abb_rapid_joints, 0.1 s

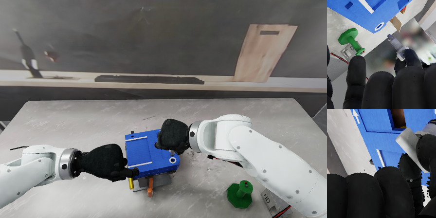R joints -59 -49 44 -115 -68 -32 31, 413 -35 207, -4 6 -100, -61 -79 -2, 7, tips 9 -139 179, 15 -148 178, 2 -129 114, 45 -151 89, 21 -128 75. L joints 64 -25 -35 -101 90 -22 50, 343 97 180, 4 -49 -87, 25 -84 49, 29, tips -25 141 205, -24 170 193, -16 130 115, -2 131 104, 11 127 98. Camera 86 -10 711, 72 0 -70, 1 -100 1
T_ROB_R: MoveAbsJ [-58.5,-48.5,43.7,-115.4,-67.6,-32.4,30.8], vmax, fine, tool0;
T_ROB_R: g_MoveTo 7.0;
T_ROB_R: Set_thumb [9.2,-138.7,179.1];
T_ROB_R: Set_index [14.9,-147.8,177.7];
T_ROB_R: Set_middle [2.0,-129.4,113.8];
T_ROB_R: Set_ring [44.7,-150.8,88.9];
T_ROB_R: Set_little [21.0,-127.6,74.9];
T_ROB_L: MoveAbsJ [64.2,-25.4,-34.6,-101.2,90.1,-22.0,50.5], vmax, fine, tool0;
T_ROB_L: g_MoveTo 29.2;
T_ROB_L: Set_thumb [-24.6,141.0,204.8];
T_ROB_L: Set_index [-23.8,170.2,192.9];
T_ROB_L: Set_middle [-16.1,130.4,115.4];
T_ROB_L: Set_ring [-2.1,131.3,104.1];
T_ROB_L: Set_little [11.5,127.2,97.5];

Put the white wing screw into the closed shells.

T_ROB_R: MoveAbsJ [-59.8,-48.2,41.2,-115.3,-73.6,-32.5,28.0], vmax, fine, tool0;
T_ROB_R: g_MoveTo 0.0;
T_ROB_R: Set_thumb [9.0,-138.6,179.2];
T_ROB_R: Set_index [14.9,-148.0,177.9];
T_ROB_R: Set_middle [2.0,-129.4,113.9];
T_ROB_L: g_MoveTo 32.5;
T_ROB_L: Set_thumb [-24.1,141.4,204.6];
T_ROB_L: Set_index [-23.5,169.8,192.8];
T_ROB_L: Set_little [11.4,127.2,97.4];
